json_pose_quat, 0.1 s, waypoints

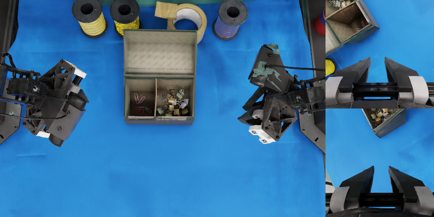R -24 -182 165, 0 49 -87, 86 -44 -25, 24. L -13 177 161, 1 -42 -91, -82 52 -25, 26. Camera -159 11 781, 23 -2 -97, 1 -100 2
{"right": {"position": [-0.024, -0.182, 0.165], "rotation": [0.222, -0.839, -0.480, -0.124], "gripper": 0.024}, "left": {"position": [-0.013, 0.177, 0.161], "rotation": [0.097, 0.451, -0.866, 0.195], "gripper": 0.026}}

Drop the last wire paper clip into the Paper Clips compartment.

{"right": {"position": [-0.024, -0.181, 0.165], "rotation": [0.221, -0.842, -0.477, -0.125]}, "left": {"position": [-0.018, 0.184, 0.160], "rotation": [0.113, 0.457, -0.856, 0.214], "gripper": 0.027}}
